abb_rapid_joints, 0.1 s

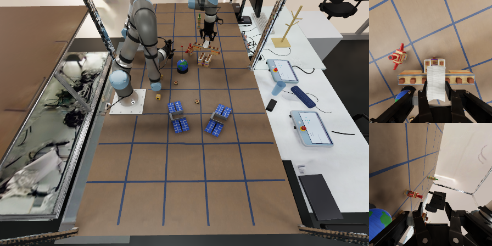R joints 103 -55 147 -255 -41 -119, 342 49 191, 43 88 -20, -14 29 95, 55. L joints -105 -117 -78 -74 90 -83, 616 69 203, 0 0 -100, 92 -38 0, 43. Camera 434 -1131 991, -1 49 -87, 100 -1 -1
T_ROB_R: MoveAbsJ [103.0,-54.8,147.4,-254.8,-40.5,-119.1], vmax, fine, tool0;
T_ROB_R: g_MoveTo 55.3;
T_ROB_L: MoveAbsJ [-104.8,-117.4,-78.1,-74.4,89.7,-82.5], vmax, fine, tool0;
T_ROB_L: g_MoveTo 43.1;

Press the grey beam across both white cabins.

T_ROB_L: MoveAbsJ [-104.8,-117.7,-79.2,-73.0,89.7,-82.5], vmax, fine, tool0;
T_ROB_L: g_MoveTo 3.4;
